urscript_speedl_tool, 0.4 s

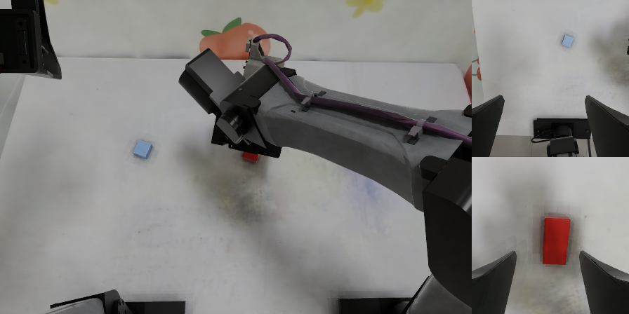R 30 567 256, 14 88 46, 97 -2 -24, 68. L -232 287 213, -1 86 50, 100 1 1, 87. Camera 614, 1 93 36, 100 -1 0

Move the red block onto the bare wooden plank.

speedl(in_tool([-0.001, 0.000, 0.002, 0.00, 0.00, -0.01]), a=5) # right
rq_move(54) # right
speedl(in_tool([0.000, 0.000, 0.000, 0.00, 0.00, 0.00]), a=5) # left
rq_move(0) # left
